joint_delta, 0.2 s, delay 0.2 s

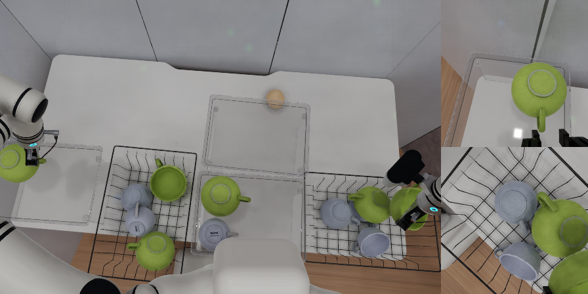R joints 79 37 -21 94 -49 49 -36, 208 -392 175, -22 -7 -97, 73 -67 -12, 7. L joints -60 -36 -10 -78 82 -67 -117, 287 548 224, -8 39 -92, 98 18 -1, 31. Camera 104 59 1032, 29 3 -96, 9 -100 0

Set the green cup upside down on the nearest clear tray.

R465429541544547462433493 L466507469524397448504501
